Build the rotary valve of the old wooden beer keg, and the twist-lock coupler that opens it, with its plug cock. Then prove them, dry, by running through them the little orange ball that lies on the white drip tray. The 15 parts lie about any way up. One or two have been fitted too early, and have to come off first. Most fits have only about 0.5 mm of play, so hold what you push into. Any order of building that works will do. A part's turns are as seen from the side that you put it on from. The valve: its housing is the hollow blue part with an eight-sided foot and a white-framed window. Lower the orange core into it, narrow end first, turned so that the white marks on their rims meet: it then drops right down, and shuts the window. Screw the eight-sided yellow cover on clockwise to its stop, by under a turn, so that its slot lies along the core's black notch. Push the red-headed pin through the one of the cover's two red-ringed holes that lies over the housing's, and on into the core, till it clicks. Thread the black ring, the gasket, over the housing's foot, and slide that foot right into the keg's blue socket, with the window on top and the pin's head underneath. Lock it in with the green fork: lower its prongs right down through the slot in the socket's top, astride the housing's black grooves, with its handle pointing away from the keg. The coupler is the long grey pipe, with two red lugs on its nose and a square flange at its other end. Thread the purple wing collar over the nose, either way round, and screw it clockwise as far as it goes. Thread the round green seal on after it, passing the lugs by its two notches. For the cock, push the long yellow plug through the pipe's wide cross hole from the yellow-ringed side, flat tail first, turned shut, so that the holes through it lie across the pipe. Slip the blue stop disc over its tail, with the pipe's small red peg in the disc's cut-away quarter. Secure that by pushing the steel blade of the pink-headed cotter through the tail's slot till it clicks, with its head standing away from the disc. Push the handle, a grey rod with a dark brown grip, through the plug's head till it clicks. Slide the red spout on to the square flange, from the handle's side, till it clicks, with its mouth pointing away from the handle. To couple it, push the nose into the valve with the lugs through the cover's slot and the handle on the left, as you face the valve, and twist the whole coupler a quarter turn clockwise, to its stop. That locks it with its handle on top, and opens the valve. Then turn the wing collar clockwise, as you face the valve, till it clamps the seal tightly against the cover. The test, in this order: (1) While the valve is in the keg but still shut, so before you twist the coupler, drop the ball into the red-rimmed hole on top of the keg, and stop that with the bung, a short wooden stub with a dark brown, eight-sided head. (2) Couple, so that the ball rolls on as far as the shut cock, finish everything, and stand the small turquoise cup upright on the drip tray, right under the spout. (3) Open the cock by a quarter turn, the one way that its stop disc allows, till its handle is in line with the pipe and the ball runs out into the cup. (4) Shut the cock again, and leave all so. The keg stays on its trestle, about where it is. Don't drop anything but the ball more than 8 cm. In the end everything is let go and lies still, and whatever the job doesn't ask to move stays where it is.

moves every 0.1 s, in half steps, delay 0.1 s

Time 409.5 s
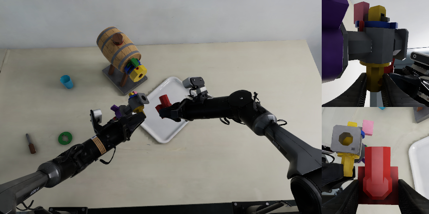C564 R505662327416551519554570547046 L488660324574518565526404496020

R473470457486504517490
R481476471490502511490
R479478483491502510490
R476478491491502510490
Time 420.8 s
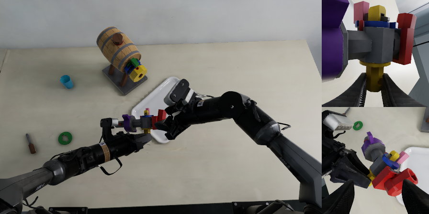C564 R503655317429568518547527584059 L492676313578543546559425470020

R510506493526486484500 L503510497500504504490
R508506494528484484500 L503510497
R507506495527482482500 L504508498
R507504497529482481500 L502508499
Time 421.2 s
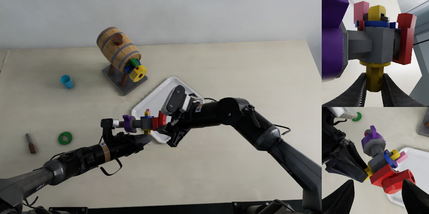C564 R503656315433572520540512591059 L492677313578544545560426469020

R508506499529482481500 L502506499
R507504501530482483500
R507504501530482483500
R504506500528482484500
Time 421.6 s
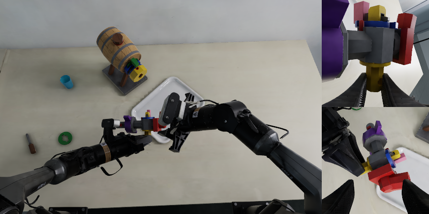C564 R504658314438575523531497595059 L492678313578545544560427468020

R505506502527482482500
R503506503527482482500
R503504503528482484500
R502504506526482484500
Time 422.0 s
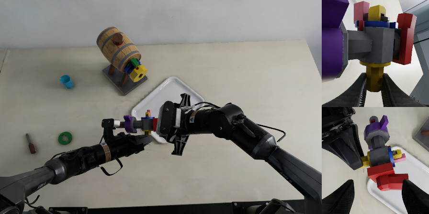C564 R504660314443578527517479596059 L492678313578545544560427468020

R502504506524482485500
R501504506524482485500
R499506507524482485500
R501504506518488490500
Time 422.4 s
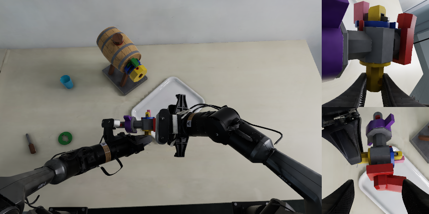C564 R504660314446579530503467594059 L492678313578545544560427468020

R502504506511494495500
R502502506
R500500504
R500500504
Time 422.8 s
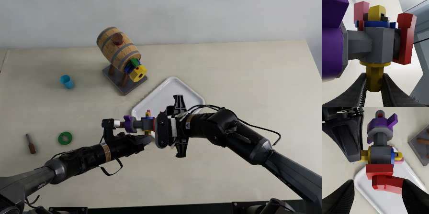C564 R504661314448579531498462592059 L492678313578545544560427468020

R500500504
hold
hold
hold
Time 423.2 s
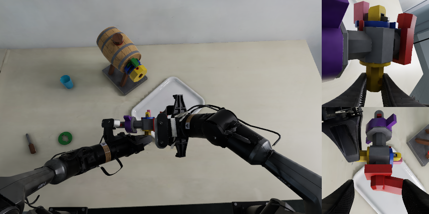C564 R504661315447579532498461592059 L492678313578545544560427468020

hold
hold
R492514506
R483526512
R478534514
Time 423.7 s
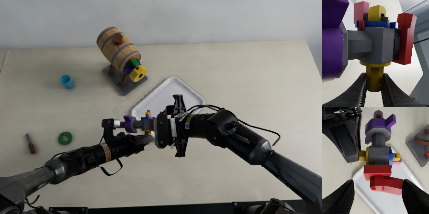C564 R504661315447578533498460592059 L492678313578545544560427468020

R483530512
R484526509
R486522508
R486522508
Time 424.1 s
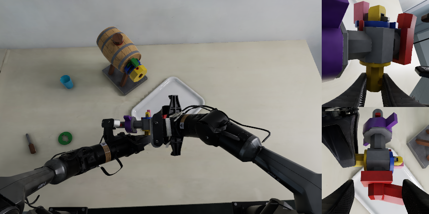C564 R501666317448578533498459591059 L492678313578545544560427468020

R487520506497502499500
R489520505
R489518505
R490516507
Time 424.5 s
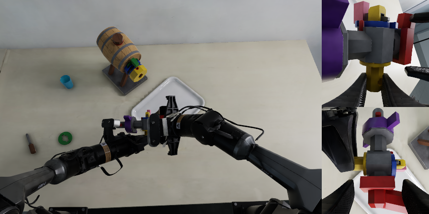C564 R499668318448579533498460592059 L492678313578545544560427468020

R492512506
R495508504
R497504503498500501469
R497502503498500501469
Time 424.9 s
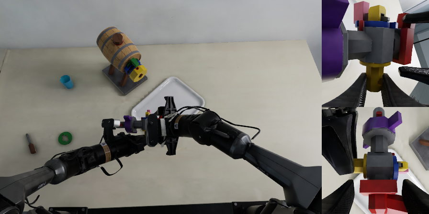C564 R499670318448579533498460592053 L492678313578545544560427468020

R497504503498500501483
R499504503498500501488
R499502503498500501488
R499500503500500500488
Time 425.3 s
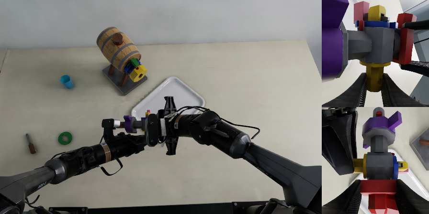C564 R498670318448579533498461592042 L492678313578545544560427468020

hold
hold
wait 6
R500500500500500500514
R500500500500500500506
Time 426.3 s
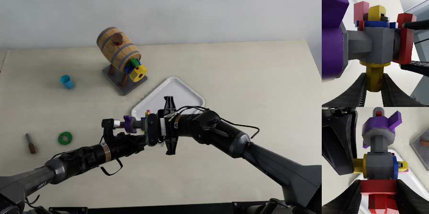C564 R498670319448579533498461592043 L492678313577545544561427469020

hold
hold
L496502502
L496502502
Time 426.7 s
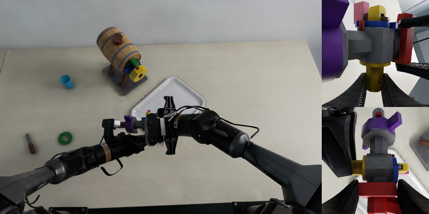C564 R498670319448579533498461592048 L492678313578544544560426468020

L496502502
R498504501
R494508502
R494508502500500500481
R496506502500500500481
R496502502500500500488
R498502501500500500488
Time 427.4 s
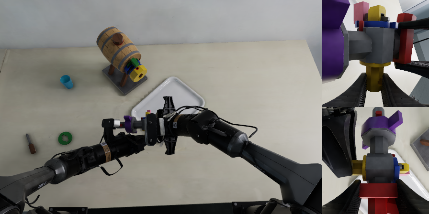C564 R498671319448579533498461592042 L492678313578545544560427468020

R498502501500500500488
hold
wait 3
L502498499500500500515
L502498499500500500515
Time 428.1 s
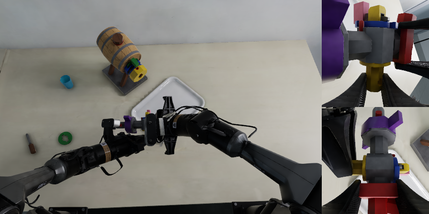C564 R498671319448579533498461592042 L492678313578545544560427468022

L502500499500500500510
R500492500 L499506498
R499492498 L499506498
R500492500 L499506498
R500494500 L486500493
R499494498 L473496488496500502500
